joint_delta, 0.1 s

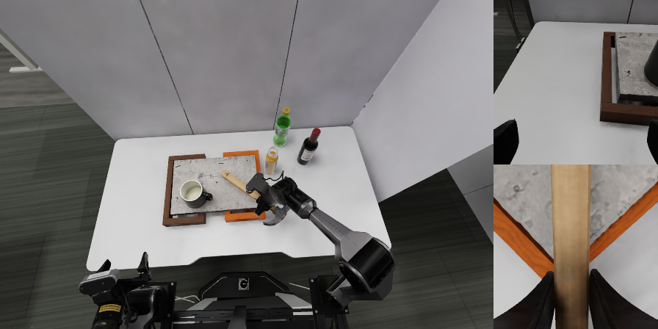R joints 35 101 -69 5 51 -17, 301 -82 130, 15 22 -96, 75 -66 -4, 24. L joints 2 0 -27 7 63 -5, 107 335 238, 84 15 -53, 16 -99 -4, 99. Camera 66 -22 928, 44 -1 -90, -4 -100 -1

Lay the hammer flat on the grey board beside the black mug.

R518606304539532412489
